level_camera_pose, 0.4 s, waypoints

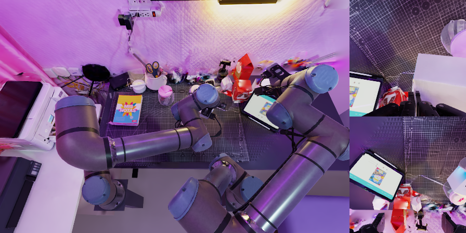R 389 654 467, 2 87 48, -100 1 3, 87. L 194 818 520, 30 86 41, -87 7 49, 4. Camera 1090, -2 88 48, 100 2 0
R597664367502587548400501503087 L549704380530586541413507549004

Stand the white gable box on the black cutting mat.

L565707381530586541413507549004
